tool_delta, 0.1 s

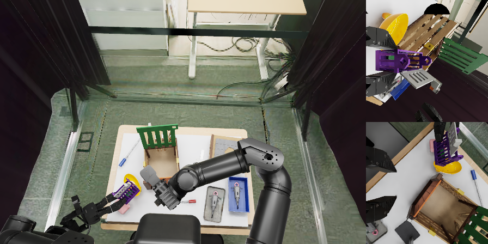R -78 1046 191, -12 98 13, 74 0 68, 51. L -297 1162 203, 83 19 52, 53 -55 -64, 45. Camera 1292, 0 88 47, 100 0 0

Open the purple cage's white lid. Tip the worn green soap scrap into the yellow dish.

R500500500500500500501 L524487505499505492489
